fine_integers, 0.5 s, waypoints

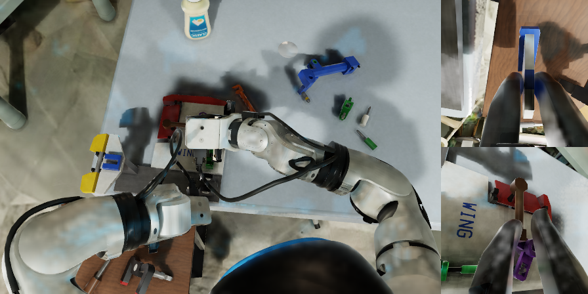R 373 -10 72, 59 53 -61, 80 -32 50, 17. L 233 121 22, 5 26 -96, -99 16 0, 7. Camera 111 33 661, 33 -11 -94, -32 -95 0
37345,-971,7248,-21279,-18106,-13814,1726,23329,12090,2192,-18963,22280,2495,681

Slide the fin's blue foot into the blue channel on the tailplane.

37346,-972,7249,-21279,-18107,-13814,1610,31693,14468,18320,-17851,24316,187,0
